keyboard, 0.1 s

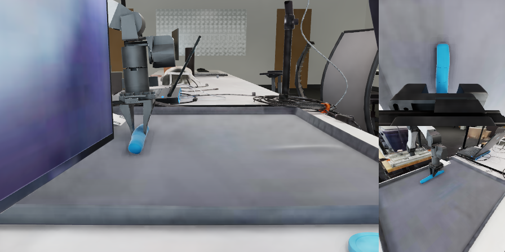R -114 169 791, 6 100 -3, 100 -6 3, 22. Camera 193, 0 19 98, 100 0 0

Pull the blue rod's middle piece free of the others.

> d1 f3 x2
